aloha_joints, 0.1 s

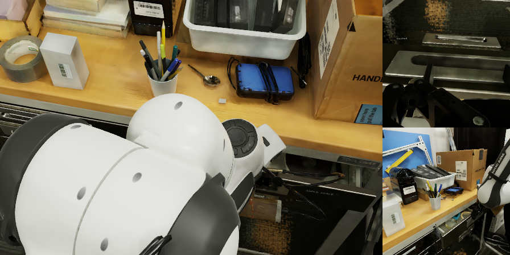R joints -7 9 -2 -152 5 179 -24, 488 -88 -93, 28 -4 -96, -16 98 -9, 87. Camera 10 -135 839, 51 19 -84, 35 -94 0
[-0.116, 0.159, -0.040, -2.650, 0.087, 3.125, -0.421, 0.99]

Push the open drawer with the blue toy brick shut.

[-0.105, 0.263, -0.019, -2.539, 0.107, 3.178, -0.408, 1.00]
